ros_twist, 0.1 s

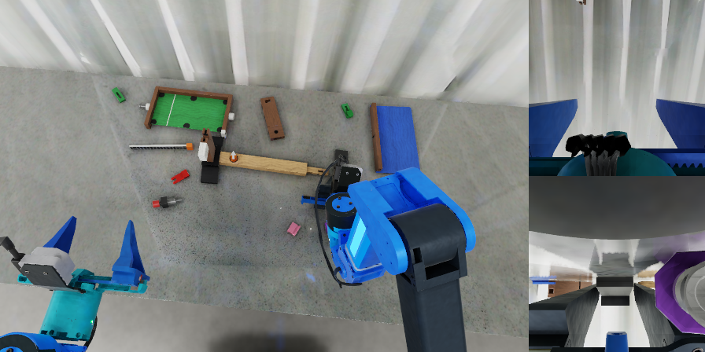R 433 -166 13, 86 -9 -50, 11 99 0, 39. L 246 236 276, 99 -5 -9, 4 100 -5, 84. Camera 138 -2 750, 38 2 -92, 4 -100 0

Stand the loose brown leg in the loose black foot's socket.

right_twist: {linear: {x: -0.003, y: 0.009, z: 0.015}, angular: {x: 0.00, y: 0.00, z: 0.00}}
right_gripper: {position: 0.039}
left_twist: {linear: {x: 0.000, y: 0.000, z: 0.000}, angular: {x: 0.00, y: 0.00, z: 0.00}}
left_gripper: {position: 0.084}
